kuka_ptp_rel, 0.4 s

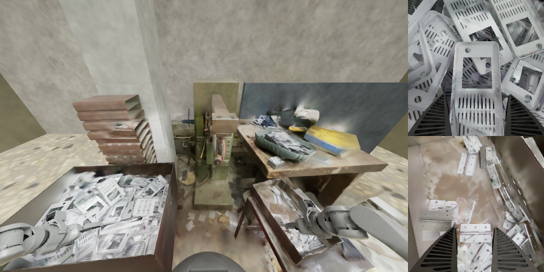R joints -84 -51 18 -111 77 -61 -31, 337 -470 657, 32 -11 -94, -14 -99 7, 71. L joints 94 50 -37 -94 -85 51 18, 313 619 683, 41 13 -90, 55 -83 13, 113. Base. Camera 42 24 1405, 86 -1 -50, -1 -100 0

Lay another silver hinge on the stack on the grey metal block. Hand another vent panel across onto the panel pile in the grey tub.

R: PTP_REL {A1 -0.60, A2 -1.56, A3 -0.72, A4 0.39, A5 1.08, A6 2.04, A7 -0.11}
R: GRIP(45.6)
L: PTP_REL {A1 -0.69, A2 0.40, A3 0.70, A4 1.03, A5 0.45, A6 -0.28, A7 -0.70}
L: GRIP(77.1)
